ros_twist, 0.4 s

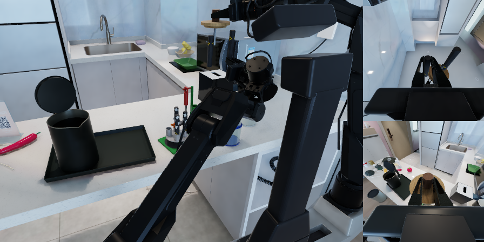R 394 -70 464, 83 52 -19, 53 -85 0, 22. L 379 -126 325, 98 3 22, -3 100 -1, 16. Camera -278 333 533, 80 -34 -49, -39 -92 0

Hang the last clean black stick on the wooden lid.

right_twist: {linear: {x: 0.000, y: 0.000, z: 0.000}, angular: {x: 0.00, y: 0.00, z: 0.00}}
right_gripper: {position: 0.000}
left_twist: {linear: {x: 0.001, y: 0.014, z: -0.003}, angular: {x: 0.00, y: 0.00, z: 0.00}}
left_gripper: {position: 0.000}
